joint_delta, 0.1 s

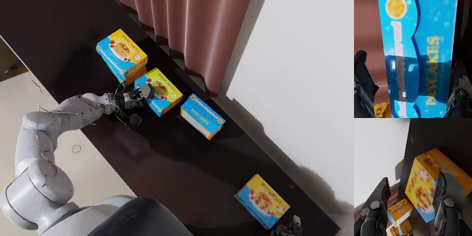R joints -88 -62 88 -99 17 42 15, 468 -287 125, 70 22 -68, -65 -21 -73, 60. L joints 69 -46 -35 -40 106 41 40, 426 404 66, 86 -46 -23, -26 1 -97, 100. Camera 200 7 1344, 18 20 -96, 74 -67 0

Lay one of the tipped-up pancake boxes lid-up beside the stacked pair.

R500500500500500500500501 L531521500463500516483501
